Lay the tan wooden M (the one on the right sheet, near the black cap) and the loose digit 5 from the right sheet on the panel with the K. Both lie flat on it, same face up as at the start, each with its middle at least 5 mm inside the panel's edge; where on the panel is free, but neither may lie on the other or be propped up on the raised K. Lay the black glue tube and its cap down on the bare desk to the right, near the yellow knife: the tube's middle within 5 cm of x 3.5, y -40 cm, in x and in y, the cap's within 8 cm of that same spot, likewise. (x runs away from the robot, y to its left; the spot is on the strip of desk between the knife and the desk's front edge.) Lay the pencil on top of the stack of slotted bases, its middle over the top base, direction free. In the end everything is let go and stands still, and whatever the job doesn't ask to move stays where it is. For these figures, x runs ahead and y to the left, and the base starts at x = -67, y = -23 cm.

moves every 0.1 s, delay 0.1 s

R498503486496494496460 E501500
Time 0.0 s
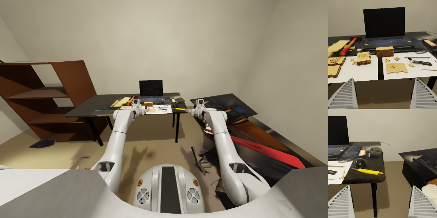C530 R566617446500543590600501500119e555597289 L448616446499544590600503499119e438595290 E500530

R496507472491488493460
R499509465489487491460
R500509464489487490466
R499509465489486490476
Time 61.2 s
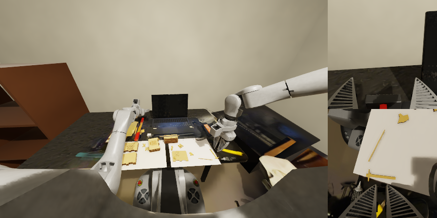C529 R587637350499600499468501595016e628512287 L449614442500544590600503498119e438593285 E500530

R511508496501503500500
R508509497
R508508498e503512494
R506506499e503512495
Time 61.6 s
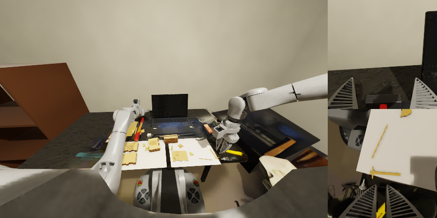C529 R590639349499600500470500595016e630514284 L449614442500544590600503498119e438593285 E500530

R502507498
R502508499
R502508501
R502505502
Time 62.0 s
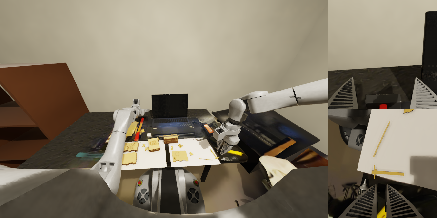C529 R590642348499600499471500596016e630517283 L449614442500544590600503498119e438593285 E500530

R502504501
R502503502
R502503502
R502502503
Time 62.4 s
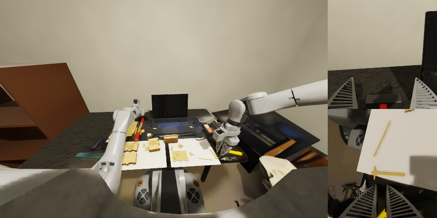C529 R590643348498600499471500596016e630517283 L449614442500544590600503498119e438593285 E500530

R503501503
R503500503
R502500502
R502500502
R502501502
R502501502
R502500502
R502500502
R502501502
R502501502
R502500502
R502500502
R502501502500501499514
R502501502500501499509
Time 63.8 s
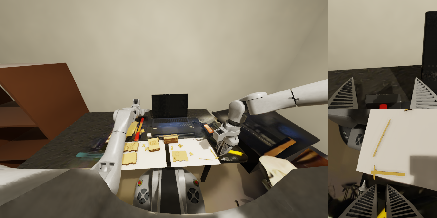C529 R590643348499600499471500596021e630517284 L449614442500544590600503498119e438593285 E500530

hold
hold
hold
hold
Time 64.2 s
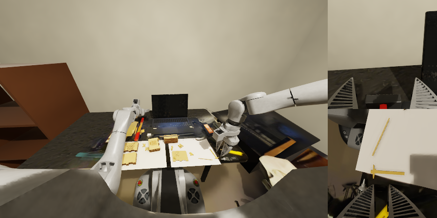C529 R591643348499600499471501596026e630517284 L449614442500544590600503498119e438593285 E500530

R499492501
R498484501
R486482504500507500500
R476485506500515500500
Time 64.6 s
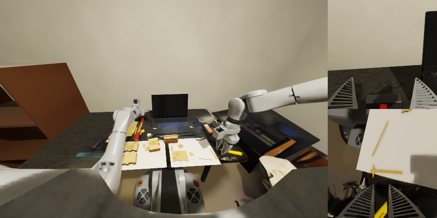C529 R589639349499600499474501596026e629516285 L449614442500544590600503498119e438593285 E500530

R471494507500517499500
R470502505500518499500
R470505503499518499500
R471505502498518499500
